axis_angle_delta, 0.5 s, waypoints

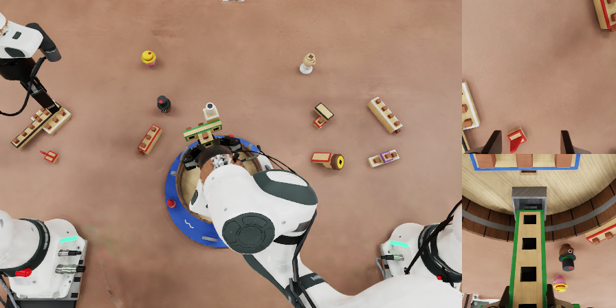R 246 66 222, 65 26 -71, -37 93 -1, 32. L 353 491 217, -21 -2 -98, -72 -67 16, 55. Camera 0 1 849, 32 1 -95, 1 -100 0

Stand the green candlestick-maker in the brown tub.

right position: -0.3 -0.2 -0.1; rotation: -0.67 0.69 -0.27 0.6; gripper: 0.0
left position: -2.3 4.8 -3.9; rotation: 0.04 0.27 0.96 43.1; gripper: 5.5
